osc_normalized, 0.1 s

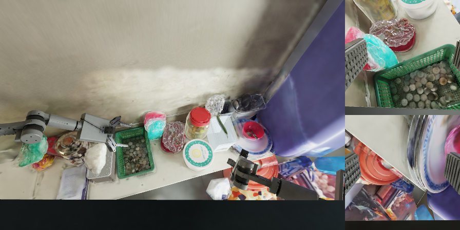R 364 -351 105, 52 -37 -77, 68 -36 64, 78. L 404 194 299, 18 -68 -71, -95 6 -30, 79. Base. Head 0 54. Camera 61 1 943, 58 0 -81, 0 -100 1

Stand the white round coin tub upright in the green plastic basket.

[-0.018, 0.106, 0.034, -0.025, -0.031, 0.102, -0.99, 0.000, 0.000, 0.000, 0.000, 0.000, 0.000, -0.99, 0.000, 0.000, 0.000, 0.000, 0.000]
